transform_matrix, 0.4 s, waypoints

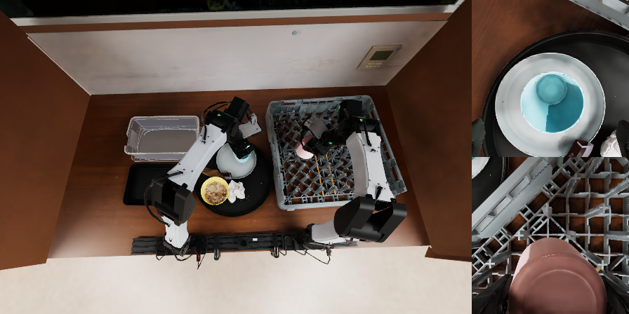R 354 -267 186, 28 29 -91, 73 -68 0, 63. L 369 -3 170, 14 -29 -95, -89 -46 1, 95. Camera 35 25 895, 36 0 -93, -4 -100 -1
right matrix: 0.624 0.729 0.282 0.354 0.667 -0.684 0.294 -0.267 0.407 0.005 -0.913 0.186; gripper: 0.063
left matrix: 0.435 -0.890 0.138 0.369 -0.840 -0.456 -0.293 -0.003 0.323 0.012 -0.946 0.170; gripper: 0.095

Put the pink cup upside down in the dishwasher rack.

right matrix: 0.633 0.723 0.278 0.349 0.655 -0.691 0.307 -0.267 0.414 -0.012 -0.910 0.186; gripper: 0.023
left matrix: 0.423 -0.897 0.132 0.367 -0.850 -0.443 -0.286 -0.003 0.315 0.009 -0.949 0.162
